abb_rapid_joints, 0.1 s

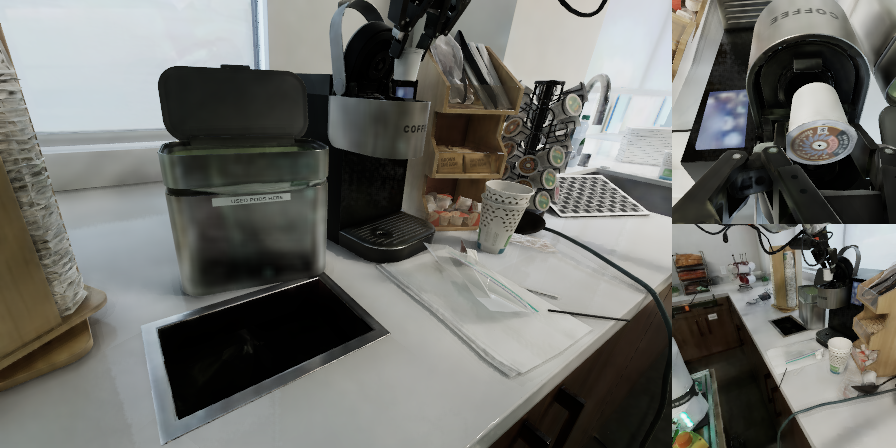R joints 18 4 -12 -98 -1 128 5, 694 62 363, 43 1 -90, 0 100 1, 50. Camera 276 489 319, 74 -53 -41, -57 -82 5
MoveAbsJ [17.7,4.1,-12.2,-97.9,-1.4,128.3,5.3], vmax, fine, tool0;
g_MoveTo 50.0;

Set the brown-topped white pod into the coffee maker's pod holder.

MoveAbsJ [17.5,7.3,-12.4,-94.6,-1.7,127.4,5.6], vmax, fine, tool0;
g_MoveTo 10.5;
